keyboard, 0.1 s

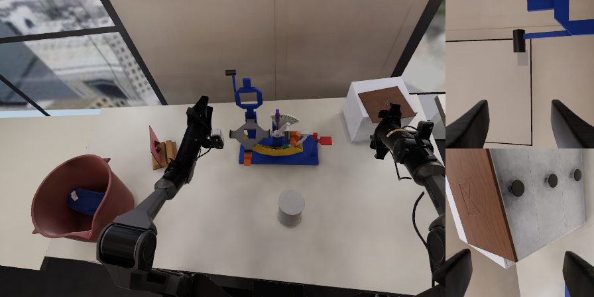R 362 712 467, 10 63 77, -20 77 -60, 70. L -157 569 510, 34 -14 93, 0 99 15, 52. Camera 892, -16 84 52, 98 18 0

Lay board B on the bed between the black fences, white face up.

R> d1 s1 i2 e1 l1 x1 L> x1
